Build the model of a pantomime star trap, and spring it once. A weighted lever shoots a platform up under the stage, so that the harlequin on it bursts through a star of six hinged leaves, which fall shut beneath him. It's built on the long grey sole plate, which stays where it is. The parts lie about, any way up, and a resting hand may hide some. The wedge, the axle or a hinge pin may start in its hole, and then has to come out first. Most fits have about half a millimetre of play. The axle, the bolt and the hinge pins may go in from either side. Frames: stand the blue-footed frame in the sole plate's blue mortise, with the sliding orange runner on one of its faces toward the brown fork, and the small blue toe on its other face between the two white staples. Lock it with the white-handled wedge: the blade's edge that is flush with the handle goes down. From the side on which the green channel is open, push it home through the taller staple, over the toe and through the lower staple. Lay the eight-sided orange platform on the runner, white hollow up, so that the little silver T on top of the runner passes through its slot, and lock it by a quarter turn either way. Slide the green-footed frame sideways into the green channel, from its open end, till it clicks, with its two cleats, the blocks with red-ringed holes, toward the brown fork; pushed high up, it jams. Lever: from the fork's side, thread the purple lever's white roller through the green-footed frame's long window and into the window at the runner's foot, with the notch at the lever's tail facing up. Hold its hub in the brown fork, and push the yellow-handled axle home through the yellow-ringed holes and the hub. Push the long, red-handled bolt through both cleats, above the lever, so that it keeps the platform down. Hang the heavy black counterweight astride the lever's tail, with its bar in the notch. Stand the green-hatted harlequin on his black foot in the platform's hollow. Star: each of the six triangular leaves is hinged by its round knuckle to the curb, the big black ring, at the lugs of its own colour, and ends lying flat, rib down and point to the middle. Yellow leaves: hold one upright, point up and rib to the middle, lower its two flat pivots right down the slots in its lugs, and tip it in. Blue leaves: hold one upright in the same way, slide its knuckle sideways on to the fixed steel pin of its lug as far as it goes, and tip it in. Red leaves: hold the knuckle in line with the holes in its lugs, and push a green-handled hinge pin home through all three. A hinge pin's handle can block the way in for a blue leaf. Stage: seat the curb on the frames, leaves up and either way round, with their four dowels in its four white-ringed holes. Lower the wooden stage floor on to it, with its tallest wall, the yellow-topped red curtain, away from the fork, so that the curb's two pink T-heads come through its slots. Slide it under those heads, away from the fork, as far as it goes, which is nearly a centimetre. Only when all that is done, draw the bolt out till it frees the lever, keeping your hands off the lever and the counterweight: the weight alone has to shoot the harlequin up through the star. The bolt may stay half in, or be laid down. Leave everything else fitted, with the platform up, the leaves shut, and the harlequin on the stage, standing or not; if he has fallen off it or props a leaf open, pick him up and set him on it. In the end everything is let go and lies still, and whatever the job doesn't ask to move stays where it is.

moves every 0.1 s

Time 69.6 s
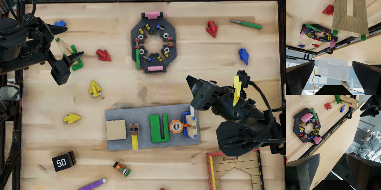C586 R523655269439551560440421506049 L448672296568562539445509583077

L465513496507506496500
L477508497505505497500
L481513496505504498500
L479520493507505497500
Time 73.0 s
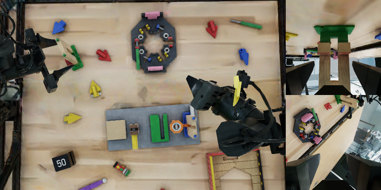C586 R523655269439551560440421506049 L437699294579550536459499591077

L503502502
L503503502
L504503502
L503502501
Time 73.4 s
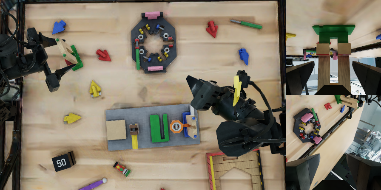C586 R523655269439551560440421506049 L438700295579550536459499591077

L503502501
L504503502
L504503502
L503501503
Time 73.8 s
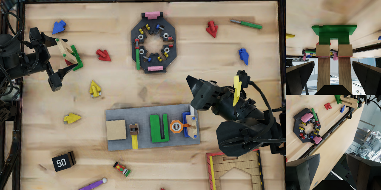C586 R523655269439551560440421506049 L439701295579550536459499591077

hold
hold
L500500500500499499460
L500500500500500499460
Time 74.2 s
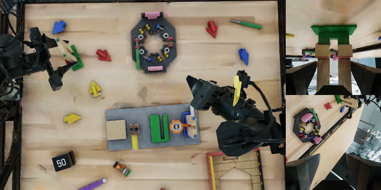C586 R523655269439551560440421506049 L439701296579550536459500591063

L500501499500500500460
L500501500500500500460
L500501500500500500460
L500500500500500500460
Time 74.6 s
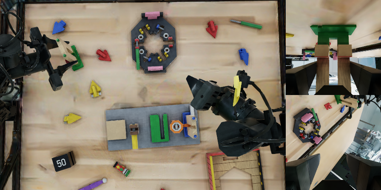C586 R523655269439551560440421506049 L440701296579549536459500591060

hold
hold
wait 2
L501492501
L501483502
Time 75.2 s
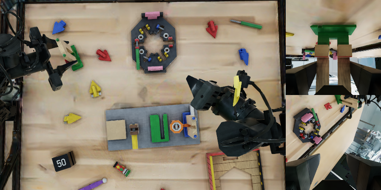C586 R523655269439551560440421506049 L440699296579550536459500591060

L509472501500501500490
L516464500500503500490
L526468498500505500490
L531476497500505500490
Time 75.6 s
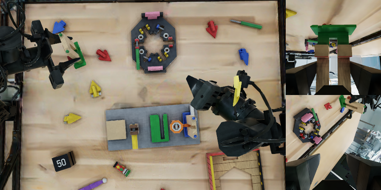C586 R523655269439551560440421506049 L447688295580551531463500593060

L533481496500505500490
L522487498500503500490
L523490496500504500490
L530492493500505500490
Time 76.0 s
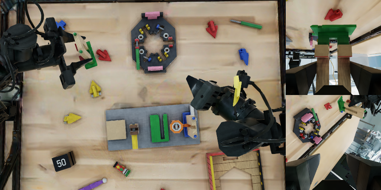C586 R523655269439551560440421506049 L457684294581552527469500595060

L536489491501506500490
L525492495501503499490
L524494493501503500490
L529494489500504500490
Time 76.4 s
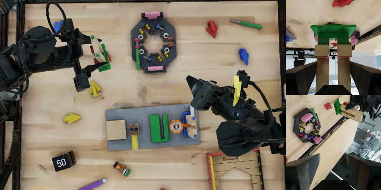C586 R523655269439551560440421506049 L469682290582552522474499597060

L535492486500505499490
L523495491
L523497489500502499490
L528497484500503499490
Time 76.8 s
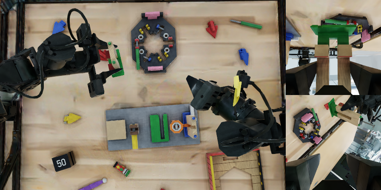C586 R523655269439551560440421506049 L479681286583552518479499598060

L533495481500504499490
L522496487500503499490
L521498486500503499490
L525500481500504499490
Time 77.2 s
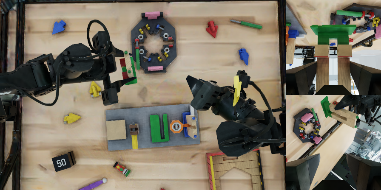C586 R523655269439551560440421506049 L489681279585552514483500599060

L531499476500504499490
L520498485
L519501484500502499490
L522505479500503499490
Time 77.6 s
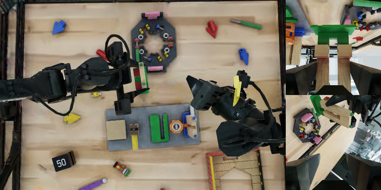C586 R523655269439551560440421506049 L498682272585551511488500599060

L527506473500504499490
L518503482500503499490
L514509485
L514514485500502499490
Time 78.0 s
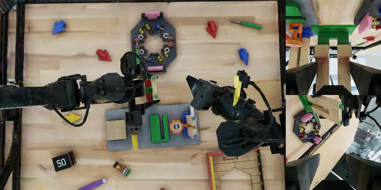C586 R523655269439551560440421506049 L504685265586551508491500600060

L514516483
L512512486500502498490
L508506490
L504506496
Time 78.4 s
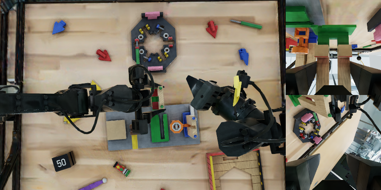C586 R523655269439551560440421506049 L509692259586550505494500600060

L501508499
L500509499
L500507499
L500505500
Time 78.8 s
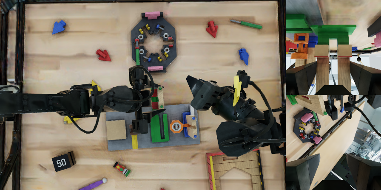C586 R523655269439551560440421506049 L509695259586550506494500600060

L500504500
L501504500
L501504500
L500504500
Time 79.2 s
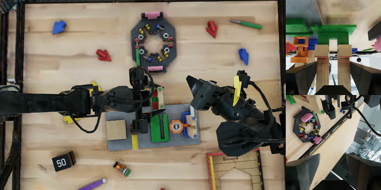C586 R523655269439551560440421506049 L509697259586550506494500600060

L500502500
hold
hold
L501498500
L501498500
L501498500
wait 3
L500502499
L501503498498499500490
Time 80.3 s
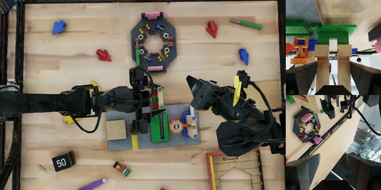C586 R523655269439551560440421506049 L509698259587550506494500600060

L501502496
L501501495
L501500495
L500500495
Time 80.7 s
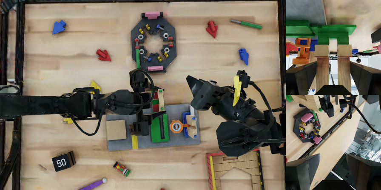C586 R523655269439551560440421506049 L509698257587550506492501600060

L500500495
L500500495
L501500495
L501500494
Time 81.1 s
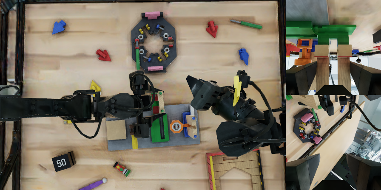C586 R523655269439551560440421506049 L509699256586550507492501600060

L501499493
L500500494
L500500494
L500500494
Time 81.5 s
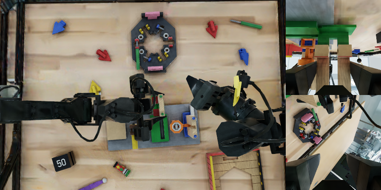C586 R523655269439551560440421506049 L509699254586550507492500600060

L501500494
L501500494
L500500494
L500499494
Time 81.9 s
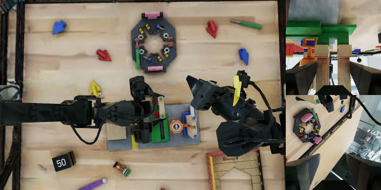C586 R523655269439551560440421506049 L509699252586550508491500600060

L501500493
L501500493
L501499493
L501499493
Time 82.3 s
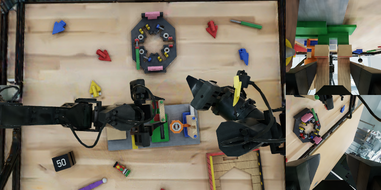C586 R523655269439551560440421506049 L510699250586550507492500600060

L501500493
L501499494
L501499493
L501500494
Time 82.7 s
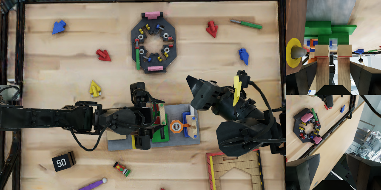C586 R523655269439551560440421506049 L510699248586550508491500600060

L501499494
L501499494
L500500500
L500500500500500500490
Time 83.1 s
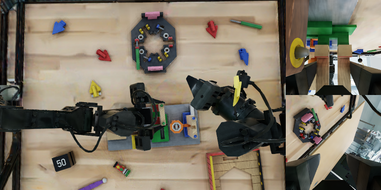C586 R523655269439551560440421506049 L510699248586550508491500600060

L500501498
L500500497
L500499500499501500490
L500499501498503500490
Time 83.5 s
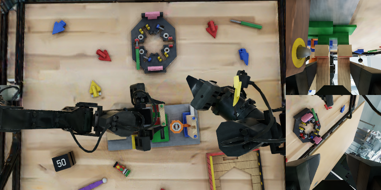C586 R523655269439551560440421506049 L510699248586550508491500600060

L500500499
L500499496
L500500495
L500500495
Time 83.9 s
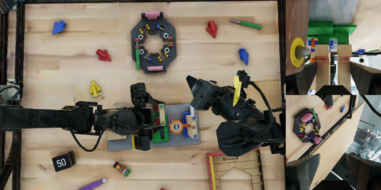C586 R523655269439551560440421506049 L510699247586550507492500600060

L500499494
L501499493
L501500492
L501499493
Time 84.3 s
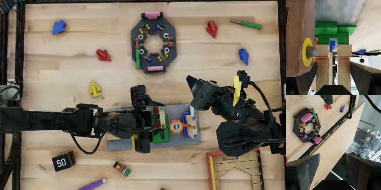C586 R523655269439551560440421506049 L510699246586550507492500600060

L500499494
L500500494
L501500493
L501499494
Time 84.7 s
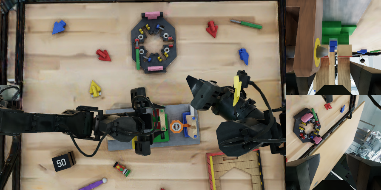C586 R523655269439551560440421506049 L510699244586550507492500600060

L500500494
L500499493498501499490
L501499492
L500500494
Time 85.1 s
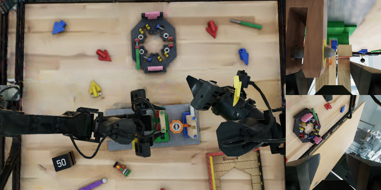C586 R523655269439551560440421506049 L510699243587550507492501600060

L500499492
L501499492
L500500500500500500490
L500500500
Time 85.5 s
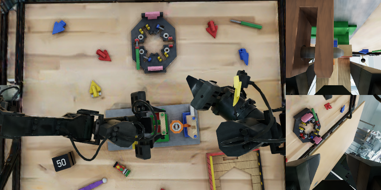C586 R523655269439551560440421506049 L510699242587549507492501600060

hold
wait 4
L500500497
L500500495
L501499494499501500490
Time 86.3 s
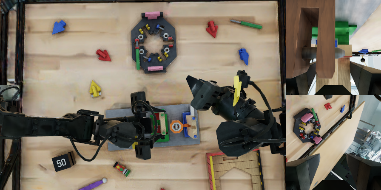C586 R523655269439551560440421506049 L510699242587549507491501600060

L501499494
L500500500500500500490
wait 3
L500499500
L500498501501501500490
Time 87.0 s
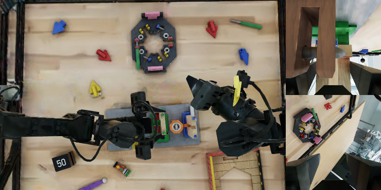C586 R523655269439551560440421506049 L510699242587549507491501600060

L500499498
L500499496500501500490
L500499496
L501499497
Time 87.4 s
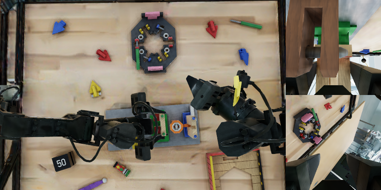C586 R523655269439551560440421506049 L510699241587550506492501600060

L501499495499501500490
L500499496
L500499497
L500499495
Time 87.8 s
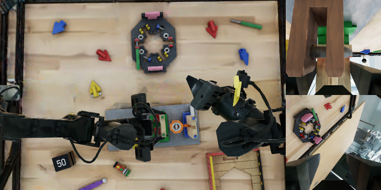C586 R523655269439551560440421506049 L510699240587550506493501600060

L501498494
L501499493
L500499493
L500499493
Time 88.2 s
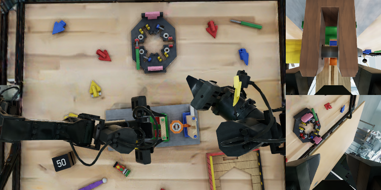C586 R523655269439551560440421506049 L510699238586550506493501600060

L501499495
L500500500
L500500500
hold
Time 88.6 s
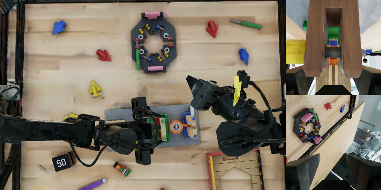C586 R523655269439551560440421506049 L510699238587550506493501600060

hold
hold
L500500502503499501490
L500500504505498501490
L500499503505498500490
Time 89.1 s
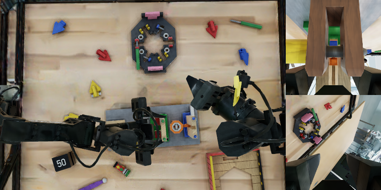C586 R523655269439551560440421506049 L510699238586550507492500600060

L500499502503499500490
hold
hold
hold
hold
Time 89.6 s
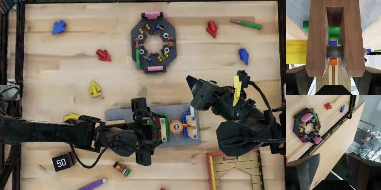C586 R523655269439551560440421506049 L510698238586550507492499600060

L500500502501499500514
hold
L500501502501499501516
L500499500499499500506
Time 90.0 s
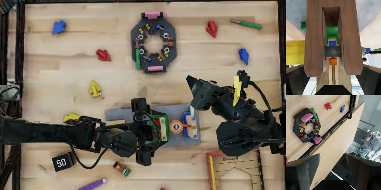C586 R523655269439551560440421506049 L510699238586550509492496600074

hold
hold
hold
hold
L495495500
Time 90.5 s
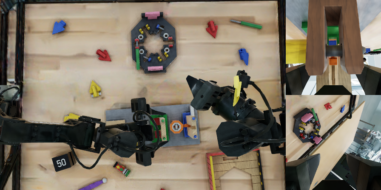C586 R523655269439551560440421506049 L510698238586550509491497600076

L490488499
L483479498
L478474498
L471466499
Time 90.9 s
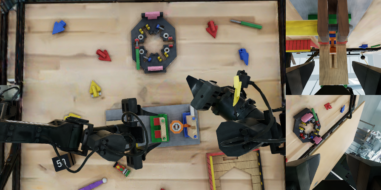C586 R523655269439551560440421506049 L503689237586550509491497600076

L466462500
L461461501
L459464503
L457468505
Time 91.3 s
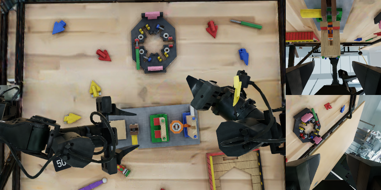C586 R523655269439551560440421506049 L490675238586550509491497600076

L455472506500500501500
L468482504
L483491502
L491496501
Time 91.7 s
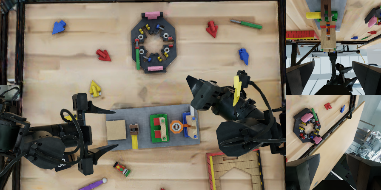C586 R523655269439551560440421506049 L477667239586550509492497600076

L493497501
L494498501
L495498501
L495498500
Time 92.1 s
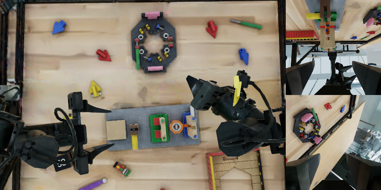C586 R523655269439551560440421506049 L475666240586550509491497600076

L495498501
L495498500
L497499500
hold
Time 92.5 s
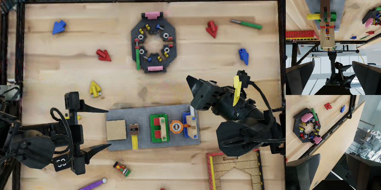C586 R523655269439551560440421506049 L473665240586550509491497600076

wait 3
R499501499501499499500
R496501497501497498500
R492503493502494496500
R488504489504491494500
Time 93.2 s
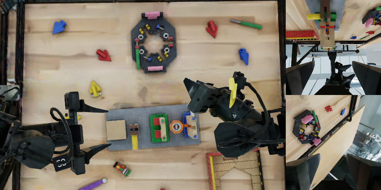C586 R521655268437552558437423501049 L473665240586550509491497600076

R485506486505488492500
R481506483506485491500
R478508480507482489500
R476509477508480489500
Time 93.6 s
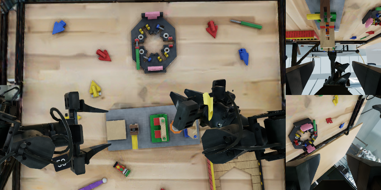C586 R514658262434556550430431484049 L473665240586550509491497600076

R475511474509478489500
R475512471510476489500
R474513469510474489500
R473514466511472490500
